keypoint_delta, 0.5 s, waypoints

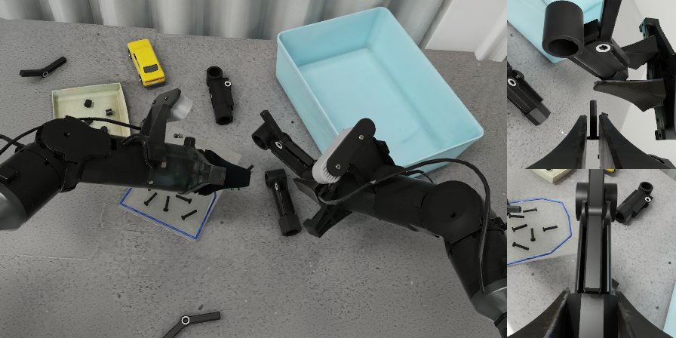R 142 562 324, -54 65 54, 64 -11 76, 30. L 33 542 308, 90 40 14, 42 -77 -49, 7. Camera 714, 9 86 51, 99 -11 0

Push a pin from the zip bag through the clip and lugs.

R500500500520497523481503477 L521493520500499502506490495
